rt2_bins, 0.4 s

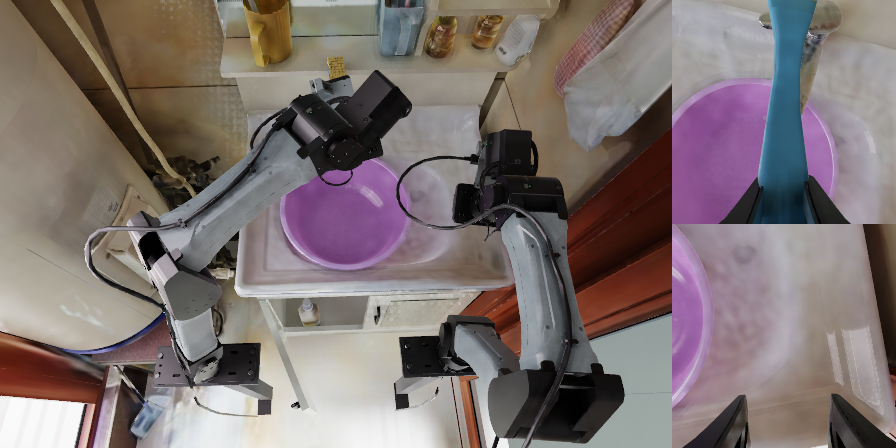R 237 -279 189, 44 -8 -89, -17 -99 0, 40. L 323 -47 292, 66 -7 -74, 14 -97 21, 19. Camera -124 -14 847, 46 -1 -89, -4 -100 -1

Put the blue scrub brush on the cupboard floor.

0 128 128 128 128 128 128 150 128 128 127 127 128 128 254
